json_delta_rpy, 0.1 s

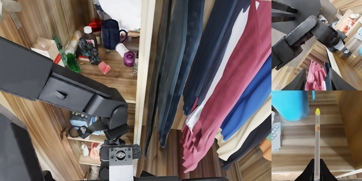R 386 27 72, 81 -18 -55, -21 -98 1, 7. L 227 35 397, -6 9 -99, 88 47 -1, 33. Camera -85 -9 977, 66 -6 -75, -5 -100 3

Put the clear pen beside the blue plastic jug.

{"right": {"position": {"x": 11.4, "y": -4.0, "z": -4.9}, "rotation": {"roll": 1.0, "pitch": 0.5, "yaw": -0.8}, "grip": 0.00}, "left": {"grip": 0.34}}
